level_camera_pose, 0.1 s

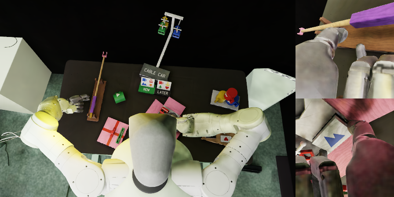R 89 1279 286, -1 100 1, 80 1 -60, 55, tips -37 -64 203, -35 -129 203, -15 -76 100, 4 -80 92, 22 -87 79. L -375 1248 462, 89 23 40, -22 97 -7, 26, tips -33 87 194, -32 120 193, -12 79 98, 5 80 91, 25 86 80. Camera 1310, -1 94 34, 100 1 0
R522820321499600501580501440055t500500500i500500500m500500500r500500500l500500500 L406812365589523540478597493026t500500500i500500500m500500500r500500500l500500500

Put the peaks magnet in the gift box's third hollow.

R522820321499600501581501441061 L406812365589523540478597493028t500501500i500499500
